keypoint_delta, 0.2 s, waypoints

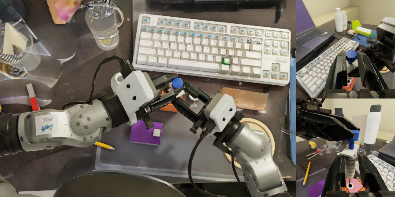R 50 580 154, -79 -4 62, 62 0 79, 22. L 47 537 152, 87 19 45, 46 0 -89, 19. Camera 729, 0 97 23, 100 0 0

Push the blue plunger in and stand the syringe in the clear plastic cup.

R500500501488500484513500516 L500500500491499517508499484
